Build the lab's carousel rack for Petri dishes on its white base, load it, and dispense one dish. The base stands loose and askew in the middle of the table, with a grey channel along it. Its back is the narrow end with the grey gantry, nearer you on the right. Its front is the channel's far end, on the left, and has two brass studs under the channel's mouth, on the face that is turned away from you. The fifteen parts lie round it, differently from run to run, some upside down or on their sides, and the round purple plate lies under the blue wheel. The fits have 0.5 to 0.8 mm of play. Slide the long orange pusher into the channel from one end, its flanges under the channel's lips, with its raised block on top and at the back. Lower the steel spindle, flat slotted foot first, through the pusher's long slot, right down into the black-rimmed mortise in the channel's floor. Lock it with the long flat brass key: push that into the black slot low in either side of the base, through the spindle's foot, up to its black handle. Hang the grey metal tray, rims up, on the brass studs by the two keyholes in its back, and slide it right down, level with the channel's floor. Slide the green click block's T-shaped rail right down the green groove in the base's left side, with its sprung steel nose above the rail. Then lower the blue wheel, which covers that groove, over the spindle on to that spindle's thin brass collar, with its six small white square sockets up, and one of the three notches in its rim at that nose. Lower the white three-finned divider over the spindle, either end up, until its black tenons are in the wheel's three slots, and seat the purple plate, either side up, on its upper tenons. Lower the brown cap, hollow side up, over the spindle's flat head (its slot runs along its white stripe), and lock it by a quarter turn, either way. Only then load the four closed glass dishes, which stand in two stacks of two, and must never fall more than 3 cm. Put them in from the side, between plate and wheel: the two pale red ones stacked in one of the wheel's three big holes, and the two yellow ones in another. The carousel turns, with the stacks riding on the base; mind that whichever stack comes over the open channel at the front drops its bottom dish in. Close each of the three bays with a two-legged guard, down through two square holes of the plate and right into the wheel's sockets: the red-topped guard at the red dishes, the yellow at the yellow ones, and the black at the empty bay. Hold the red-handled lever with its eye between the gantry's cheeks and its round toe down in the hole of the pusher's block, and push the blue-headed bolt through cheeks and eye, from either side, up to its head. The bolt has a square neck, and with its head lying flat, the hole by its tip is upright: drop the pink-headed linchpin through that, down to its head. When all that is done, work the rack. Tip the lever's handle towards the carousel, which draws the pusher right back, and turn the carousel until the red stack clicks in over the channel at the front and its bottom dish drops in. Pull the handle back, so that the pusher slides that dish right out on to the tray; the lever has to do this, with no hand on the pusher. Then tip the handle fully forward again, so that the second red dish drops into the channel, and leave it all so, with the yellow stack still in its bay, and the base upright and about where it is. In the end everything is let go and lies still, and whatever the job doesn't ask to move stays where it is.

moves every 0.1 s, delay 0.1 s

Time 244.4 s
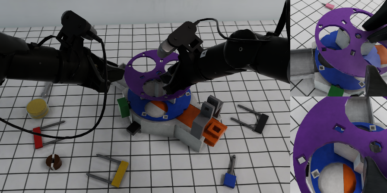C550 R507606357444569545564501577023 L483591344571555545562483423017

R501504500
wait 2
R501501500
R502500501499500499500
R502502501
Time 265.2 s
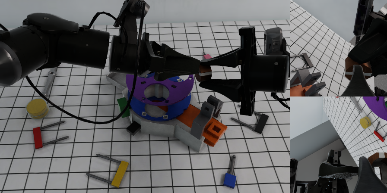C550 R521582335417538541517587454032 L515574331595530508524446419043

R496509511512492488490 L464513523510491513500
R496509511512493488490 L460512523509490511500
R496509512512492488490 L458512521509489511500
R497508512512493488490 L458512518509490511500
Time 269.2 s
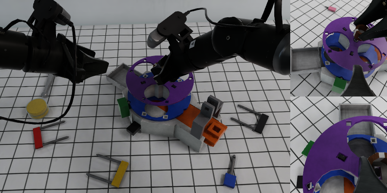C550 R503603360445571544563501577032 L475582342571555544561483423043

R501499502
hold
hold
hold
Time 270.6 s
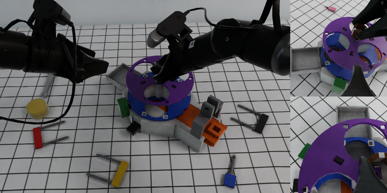C550 R503604361445570546563500577032 L475582342571555544561483423043

R500505498
R499504499
R499503500
R500503500
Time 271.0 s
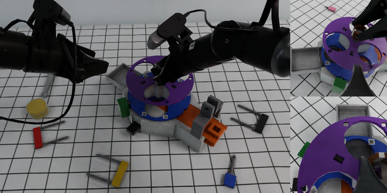C550 R503605361445570546563500577032 L475582342571555544561483423043

R501503501
R501505500
R500508500
R500510500
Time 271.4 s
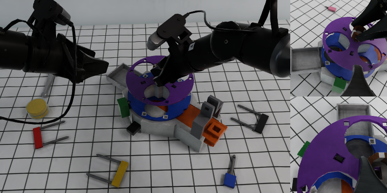C550 R503605361445570546563500577032 L475582342571555544561483423043

R500509499
R500510499
R500511499
R500508499
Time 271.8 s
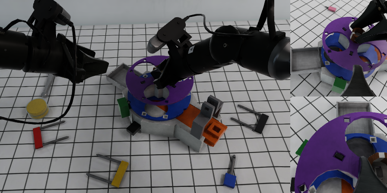C550 R503607361445570546563500577032 L475582342571555544561483423043

R500505499
R500503499
R500502499
R500502499
R500502499
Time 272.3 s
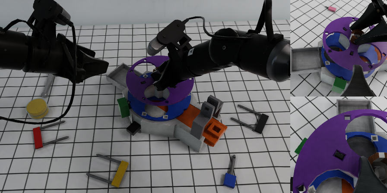C550 R503608361445570546563500577032 L475582342571555544561483423043

R500502499
R500502500
hold
hold
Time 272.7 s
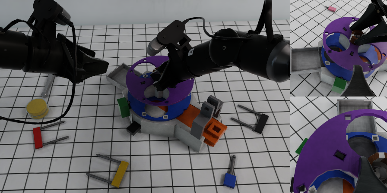C550 R502609361444570545563500577032 L475582342571555544561483423043

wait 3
R501500499499502500500
R501500499499503499500
R502500499499507499500
R501500499499510499500
R501500498500512499500
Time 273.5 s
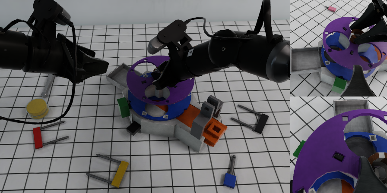C550 R503609362447570548569502573032 L475582342571555544561483423043

R501500498500513500500
R501500498500513500500
R501500498500512499500
R501501498499512499500
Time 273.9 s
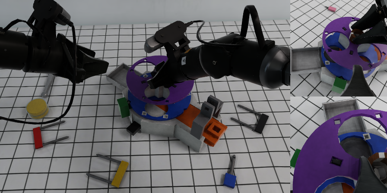C550 R503609362455570556579502562032 L475582342571555544561483423043

R502501498499513499500
R502501498499514499500
R502501498499515499500
R502501499499516499500
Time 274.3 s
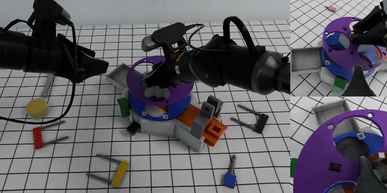C550 R504609362463570562587502549032 L475582342571555544561483423043

R503501499499518498500
R504500499499520498500
R504500499500522498500
R504500499500522498500
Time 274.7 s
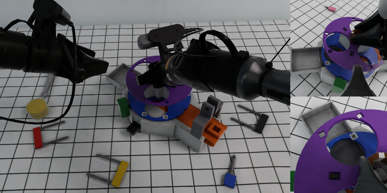C550 R504609362476570567595503531032 L475582342571555544561483423043

R505500499500521499500
R504500499500517499500
R504500498500514498500
R503500498500509498500
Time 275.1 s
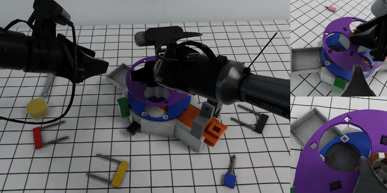C550 R504609362489570570599503512032 L475582342571555544561483423043

R503500498500505498500
R503500498500503498500
R502500498500502498500
R502500499
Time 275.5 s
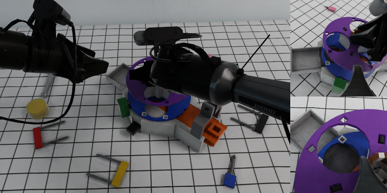C550 R504609362492570571600503509032 L475582342571555544561483423043

hold
hold
hold
hold
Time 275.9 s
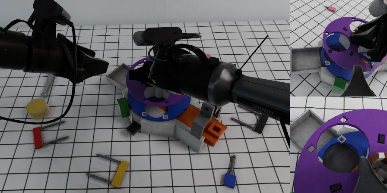C550 R504609362493570571600502508032 L475582342571555544561483423043

hold
hold
hold
R500500500500500500514 L499506500498496502500
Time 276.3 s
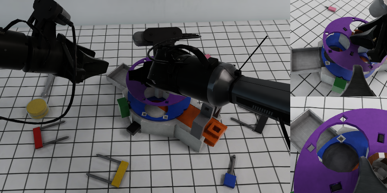C550 R504609362493570571600502508032 L475582342571555544561483423043

R500500500500500500512 L498512500495493503500
R501491492500500500507 L496514500492487506500
R501481484 L497513498490484507500
R502477477499497500500 L496505498492480507500
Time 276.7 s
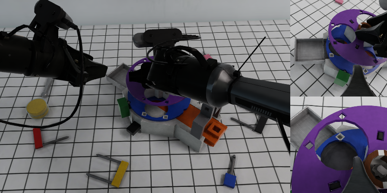C550 R505609361494571570600501508043 L473585342564561547569482429043

R502475474498494500500 L494499499495479506500
R502487482496487500500 L493495502501478503500
R502498490494482500500 L493495505505477501500
R501503496495478501506 L493499507510478499500
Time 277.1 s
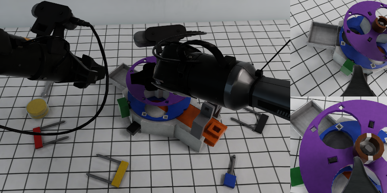C550 R506604353489574566598499517043 L471586341546567558585485450043

R501501500497476502506 L493502508514480497500
R502491499501476503507 L493508506517483496500
R503483497504476504500 L493511504519485496500
R504477497507480505500 L495513499519488495500
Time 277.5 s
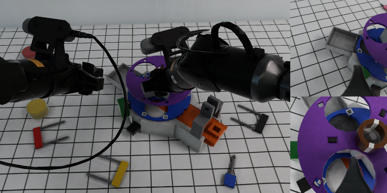C550 R508606352476577559592499538051 L469589342535558574593489465043

R504476499508483506500 L497514495519490494500
R501483504508488505500 L504516489517494492500
R497490509507491504500 L510518483516498490500
R496493508505495504500 L519514478513503487500
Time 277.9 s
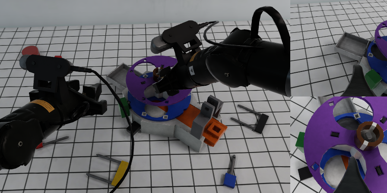C550 R509602352463573557584500555052 L468598338528541587596489474043

R498494506504497503500 L524510476510506486500
R499496504503499503500 L525507478507508487500
R499496504502500503500 L518503486504506491500
R499496504502500503500 L516501488503506492500
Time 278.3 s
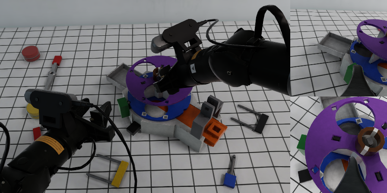C550 R509602352461572557582500557052 L474601331537529588593480468043

R499495504502500503500 L515500488502505492500
R500496503 L515500487502506493500
R500497502 L513500489501505494500
R500498501 L512500491501505495500
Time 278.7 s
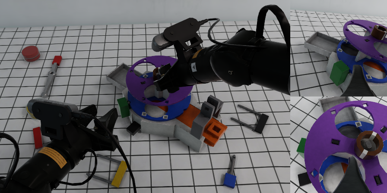C550 R509601354459571558582501557052 L477601327543525587590475463043

R500498500 L511500492501504495500
L510499492501504495500
L510498492501504495500
L510498492501504496500
